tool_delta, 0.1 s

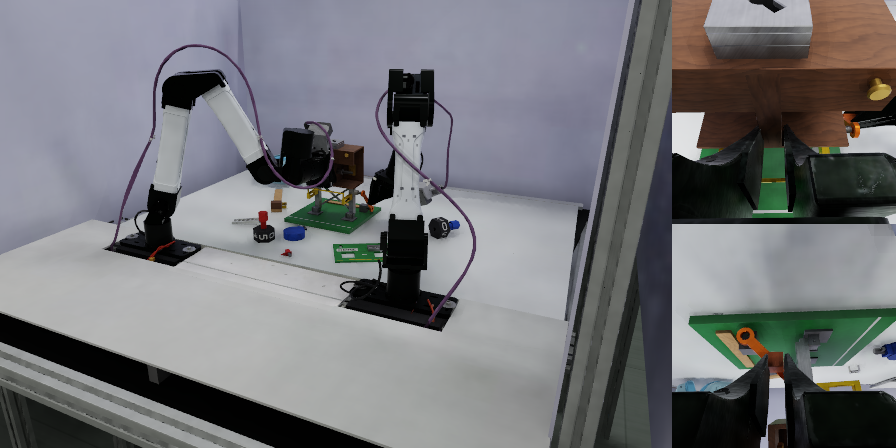R 103 456 1363, -25 96 12, -47 -1 -88, 12. L -14 385 1365, 46 8 89, 89 0 -46, 16. Camera 513, 0 36 93, 100 0 0

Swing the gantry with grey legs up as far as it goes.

R496499501499500501488 L500500500500500500495
